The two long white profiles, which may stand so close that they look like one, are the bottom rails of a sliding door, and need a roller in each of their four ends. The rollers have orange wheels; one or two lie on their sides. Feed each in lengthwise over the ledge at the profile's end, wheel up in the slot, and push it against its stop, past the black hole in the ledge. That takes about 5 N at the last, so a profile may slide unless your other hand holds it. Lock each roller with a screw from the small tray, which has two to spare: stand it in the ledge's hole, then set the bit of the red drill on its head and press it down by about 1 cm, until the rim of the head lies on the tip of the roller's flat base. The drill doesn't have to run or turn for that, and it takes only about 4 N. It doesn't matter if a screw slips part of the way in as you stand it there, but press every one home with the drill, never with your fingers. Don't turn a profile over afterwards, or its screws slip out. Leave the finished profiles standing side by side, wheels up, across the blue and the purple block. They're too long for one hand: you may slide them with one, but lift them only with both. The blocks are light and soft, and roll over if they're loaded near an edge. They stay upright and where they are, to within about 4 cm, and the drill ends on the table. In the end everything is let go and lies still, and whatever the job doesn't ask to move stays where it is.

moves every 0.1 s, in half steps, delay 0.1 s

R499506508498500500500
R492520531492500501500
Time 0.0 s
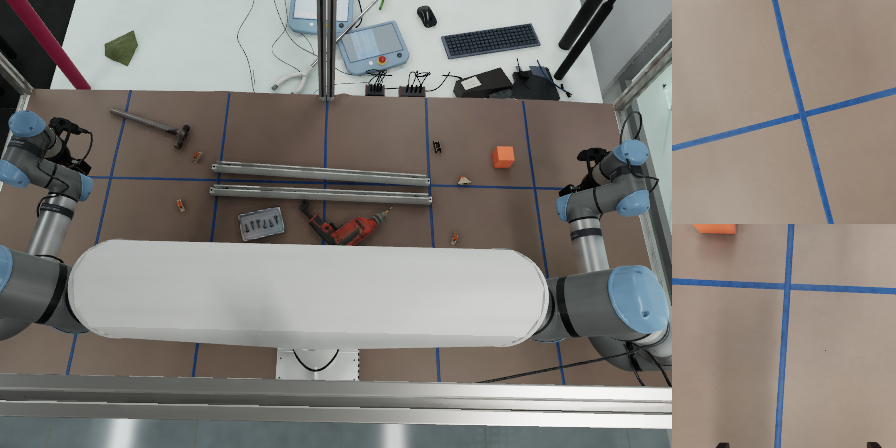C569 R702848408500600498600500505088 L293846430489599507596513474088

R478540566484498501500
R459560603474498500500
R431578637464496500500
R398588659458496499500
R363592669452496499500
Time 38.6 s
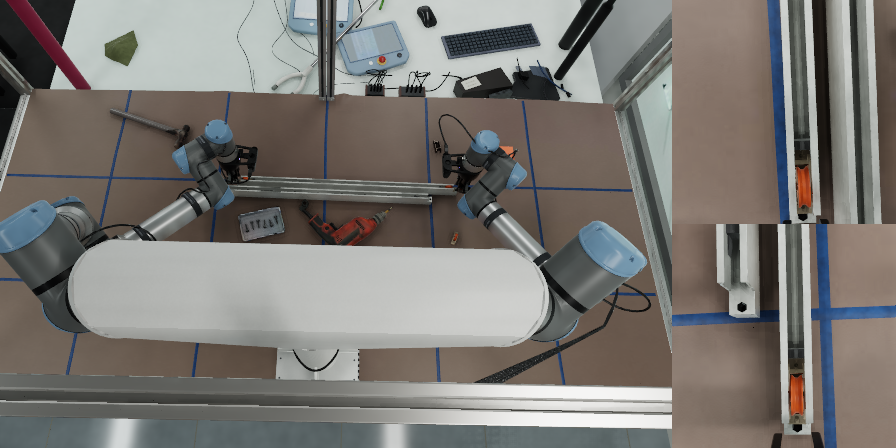C569 R621886440499600500504500600022 L416887447500600500492500400022

R510478499 L484476503
R508486499 L488486503
R506492500 L490492503
R504496500 L492496503
L494500502
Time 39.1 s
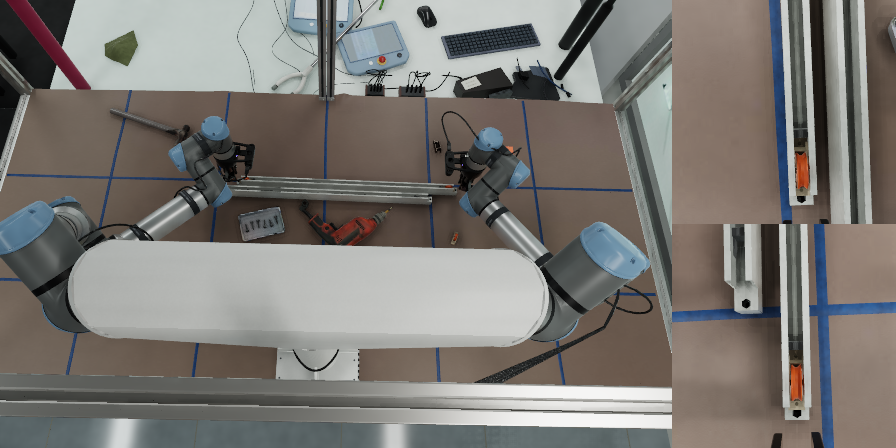C569 R622883440499600500504500600022 L415884447500600500492500400022

hold
hold
hold
L502504500
L502504498
L502504498
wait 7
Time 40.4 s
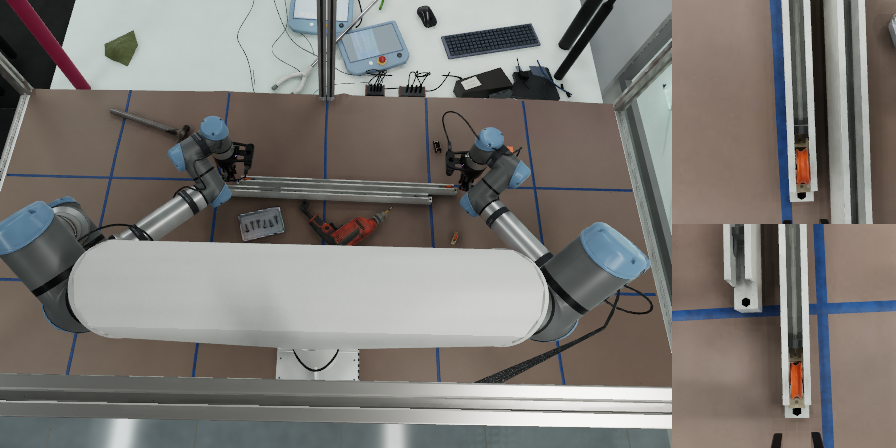C569 R622883440499600500504500600022 L414884447500600500492500400022

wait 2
L498498500
L494498500500494500500
L488496497500488500500
L480494493500478500500
L469490490500468500500
L459488487500458500500
L451486483500450500500
L444484478500442500500
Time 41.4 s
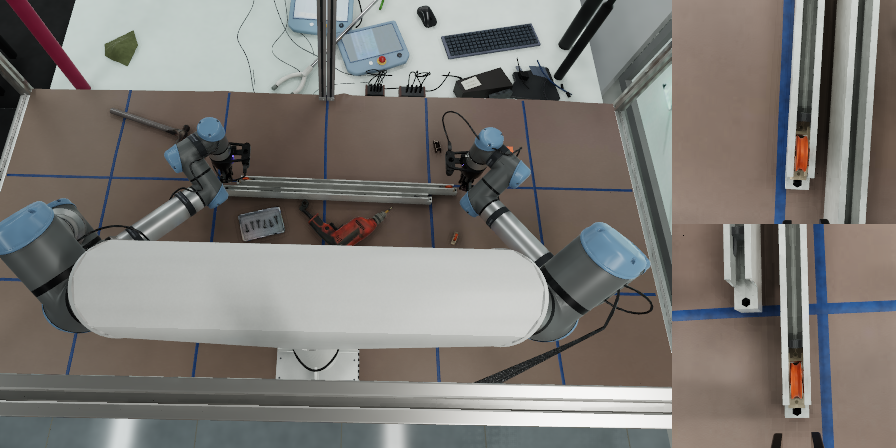C569 R622883440499600500504500600022 L411883445499600500505500400022

L438480474500434500500
L432478470500426500500
L428476469500420500500
L424474465500416500500
L421472461500412500500
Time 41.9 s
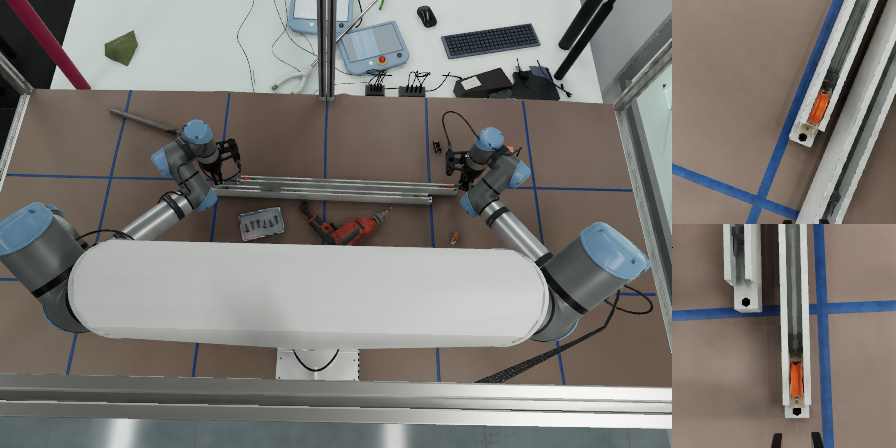C569 R622883440499600500504500600022 L401881441499600500543500409022

L421470457502408500500
L421468455502406500500
L421466453502404500500
L423466451500402498500
L425464451500402498500
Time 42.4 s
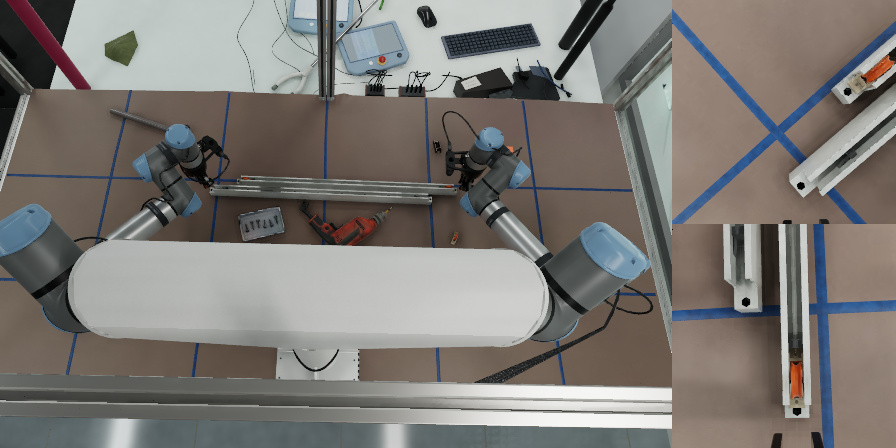C569 R622883440499600500504500600022 L389877434499600500580501440022

L427464451500404498500
L431464450500406500500
L433464450500410500500
L439464450500414500500
L443464452500418500500
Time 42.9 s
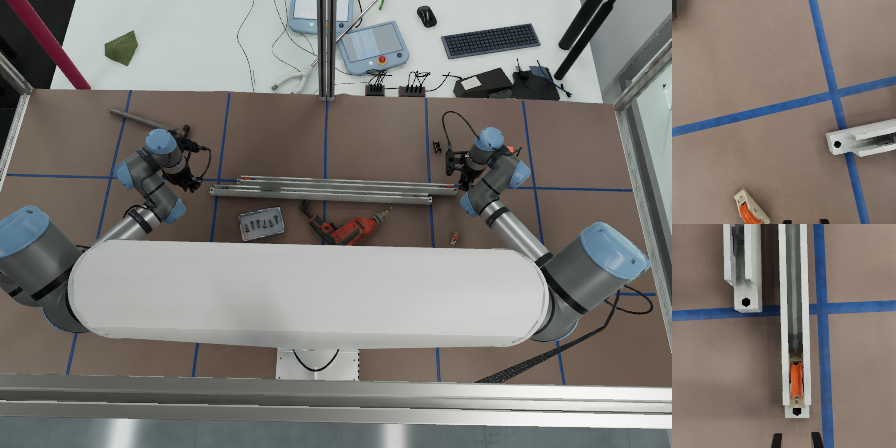C569 R622883440499600500504500600022 L379872427500600500598500480022

L447466455500422500500
L453468459502428500500
L459470463502436500500
L464474466502444500500
L470478472500452500500
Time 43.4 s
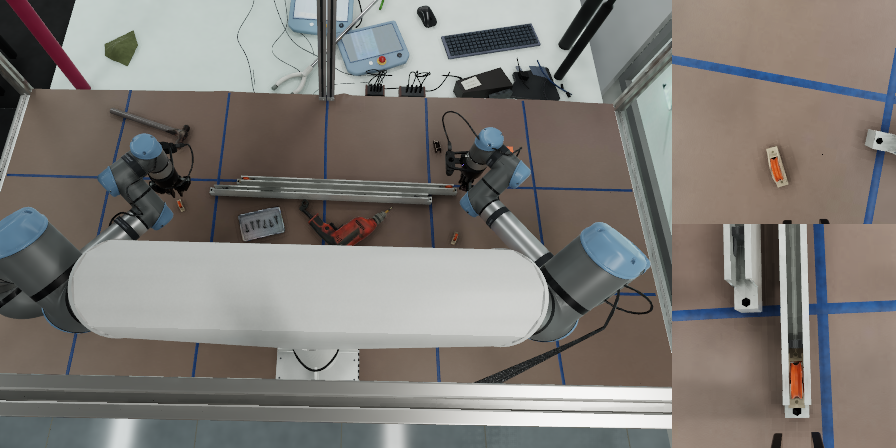C569 R622883440499600500504500600022 L371868420499600500598501519022

L476482477500462498500
L485486485500472498500
L489490491500482498500
L496492496500490500500
L498494498
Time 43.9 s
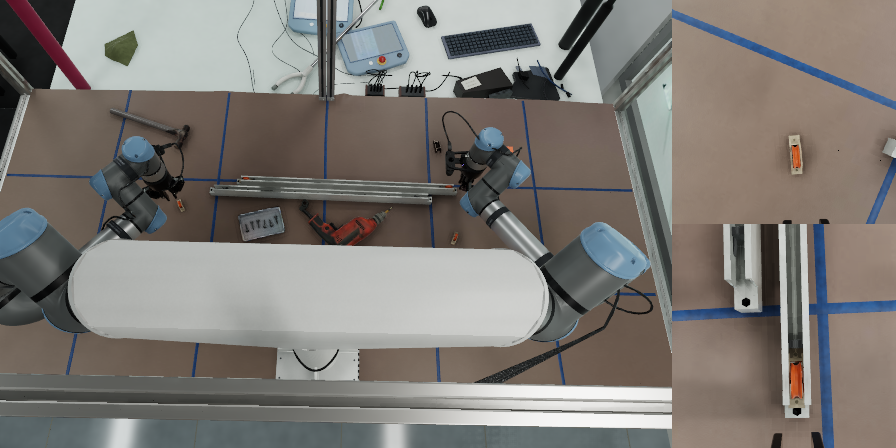C569 R622883440499600500504500600022 L368866417500600500593500538022

L500494500
L500496500
L500496500
hold
hold
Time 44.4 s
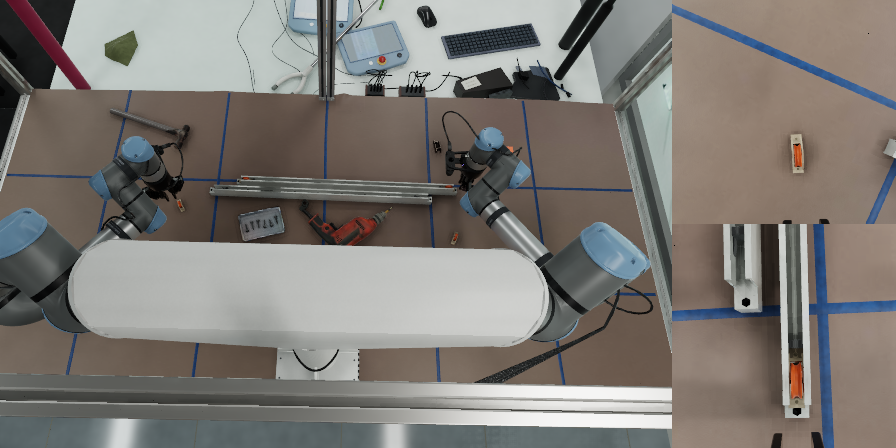C569 R622883440499600500504500600022 L368865417500600500592501538022

hold
L500528504
L501598508
L500666504
L500686500
L502650496
L502602496
L502556496
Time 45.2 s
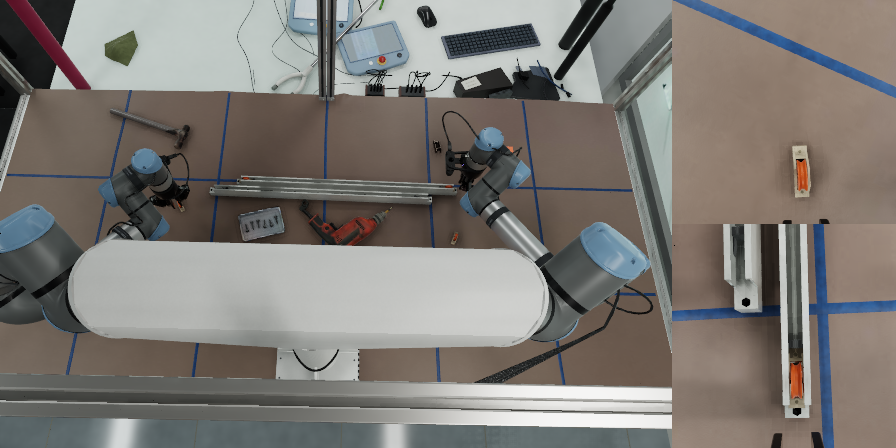C569 R622883440499600500504500600022 L368885417499600500592501539022

L502528498
L502514500
L502508500
L502504500
hold
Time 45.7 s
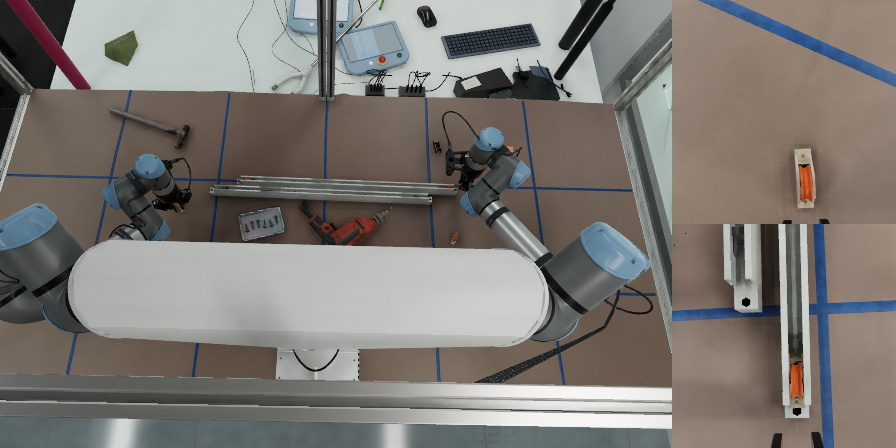C569 R622883440499600500504500600022 L368890417499600500592501539022

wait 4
R500500496500494500500
R499500480500482498500
R497500460500464498500
R496500436500444498500
R495498418500428498500
R492494406500418500500
